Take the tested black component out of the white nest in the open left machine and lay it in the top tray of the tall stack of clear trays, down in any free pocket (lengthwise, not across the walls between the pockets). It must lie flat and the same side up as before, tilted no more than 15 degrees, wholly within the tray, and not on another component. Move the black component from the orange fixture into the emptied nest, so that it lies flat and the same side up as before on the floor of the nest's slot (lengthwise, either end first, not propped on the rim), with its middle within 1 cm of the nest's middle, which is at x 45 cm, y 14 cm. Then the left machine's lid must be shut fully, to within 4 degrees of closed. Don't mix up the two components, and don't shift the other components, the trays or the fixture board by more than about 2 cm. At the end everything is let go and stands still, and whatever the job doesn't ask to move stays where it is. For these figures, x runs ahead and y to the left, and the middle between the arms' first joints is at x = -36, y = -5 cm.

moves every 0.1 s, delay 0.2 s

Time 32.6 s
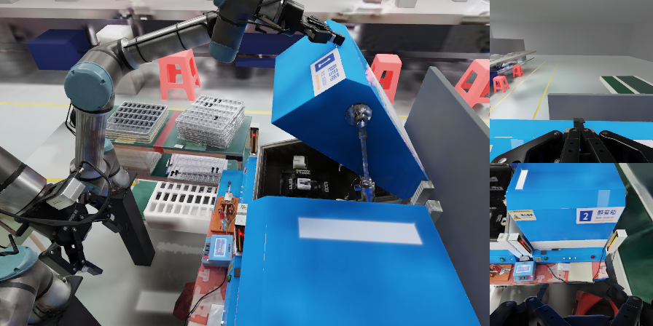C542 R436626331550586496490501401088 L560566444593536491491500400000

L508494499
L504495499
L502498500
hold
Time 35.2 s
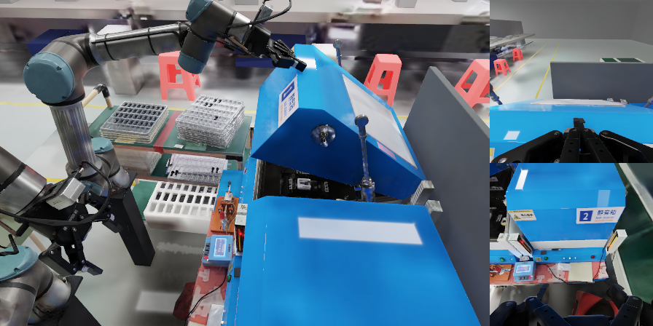C542 R436626331550586496490501401088 L539587447587549492491500400000

L459569505501500511500
L462569504501500511500
L467565504501500510500
L471563503501500509500
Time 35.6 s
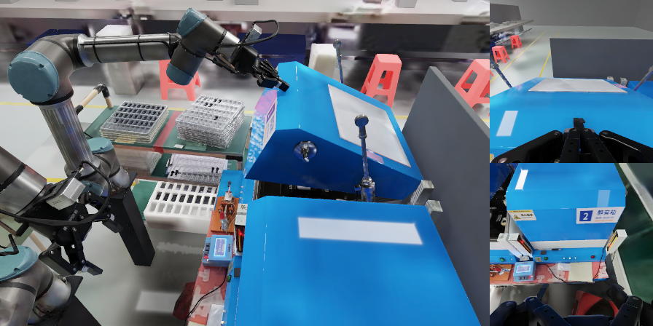C542 R436626331550586496490501401088 L529604448582557493491500400000

L475559503501500509500
L479555503501500508500
L482550503501500507500
L485546502501500506500
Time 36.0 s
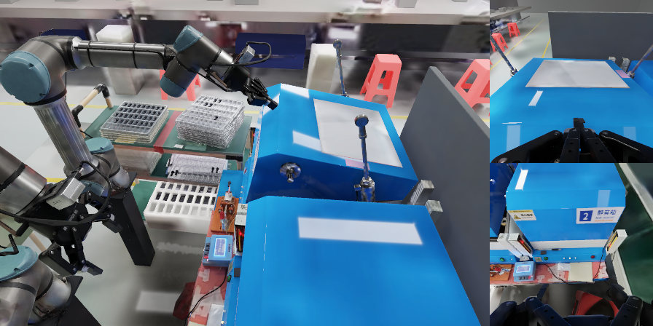C542 R436626331550586496490501401088 L522619448577563493491500400000

L488541502501500506500
L490537502500500505500
L492532502500500504500
L493528502500500504500
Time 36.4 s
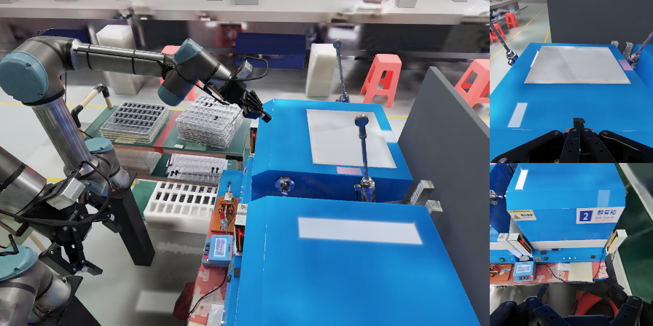C542 R436626331550586496490501401088 L519629448574567493491500400000

L495523501500500503500
L496519501
L497514501
L498509501
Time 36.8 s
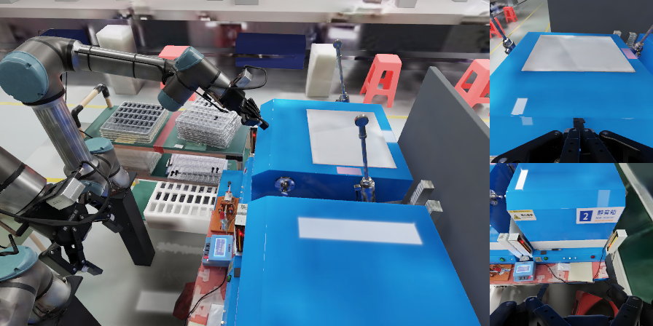C542 R436626331550586496490501401088 L517636449572569493491500400000

L499505501
L499503500
L499502500
hold
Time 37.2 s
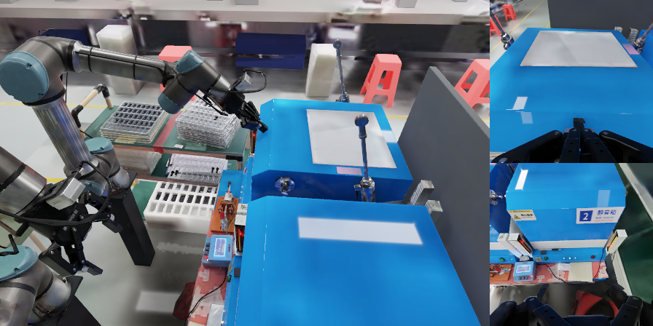C542 R436626331550586496490501401088 L517637449571570493491500400000

hold
L493495501500500501516
L487489502500500501516
L473476503500500501540
L462465504500500500540
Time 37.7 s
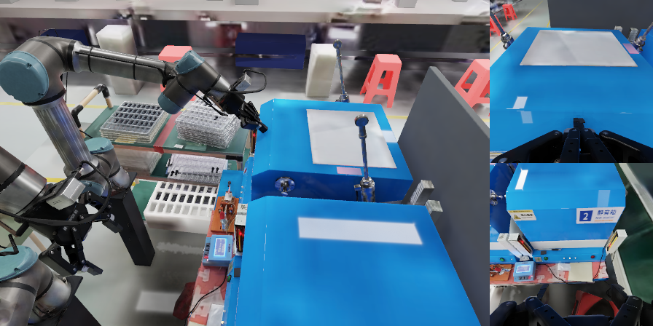C542 R436626331550586496490501401088 L516637449571570493491500400000

L456459504500500500540
L453457504500501500540
L460464503500501500540
L468471503500500500540
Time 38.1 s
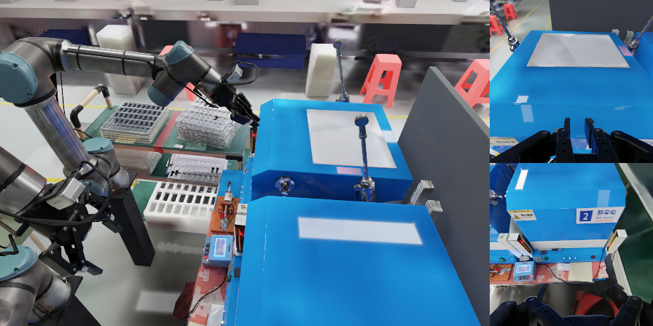C542 R436626331550586496490501401088 L507629450571570494491500400040

L479481502500500500540
L487488501500500500536
L493493500500500500527
L497495500500500500516
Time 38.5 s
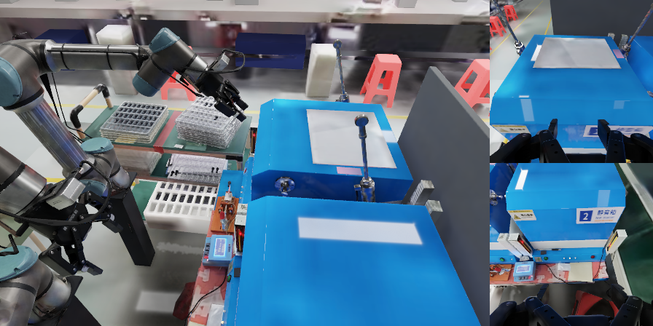C542 R436626331550586496490501401088 L500623451571570494491500400071

L499497500500500500506
L499498500
L499498500
hold
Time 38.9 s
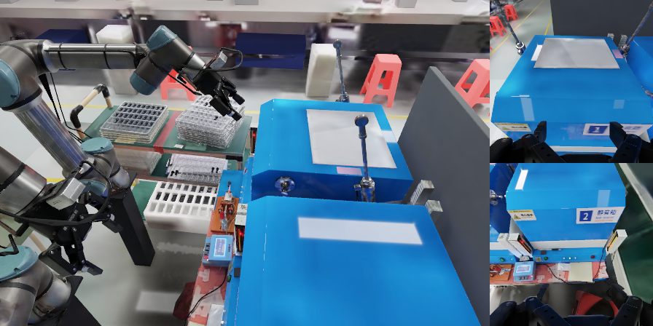C542 R436626331550586496490501401088 L499622451571570494491500400088

hold
hold
hold
hold
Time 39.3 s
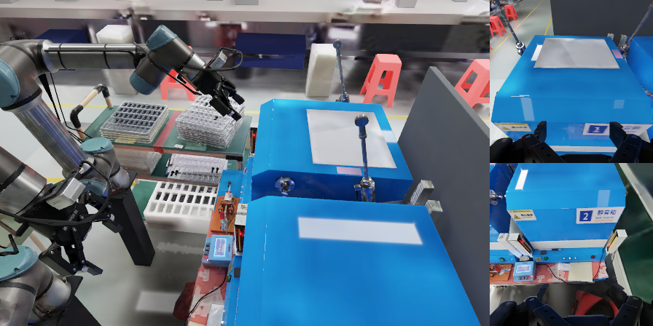C542 R436626331550586496490501401088 L499622451571570494491500400088

hold
hold
hold
hold
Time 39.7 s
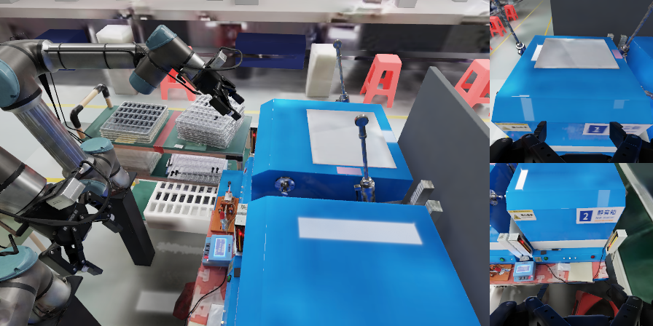C542 R436626331550586496490501401088 L499622451571570494491500400088

hold
hold
hold
hold
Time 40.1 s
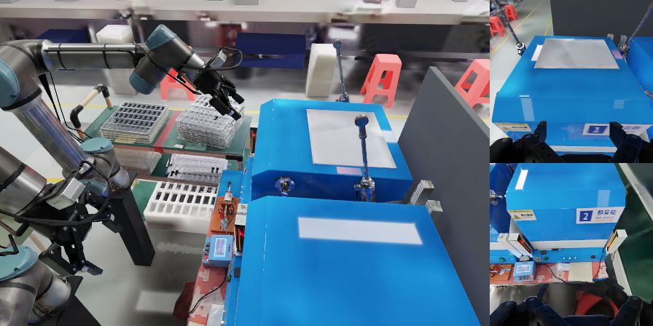C542 R436626331550586496490501401088 L499622451571570494491500400088

done
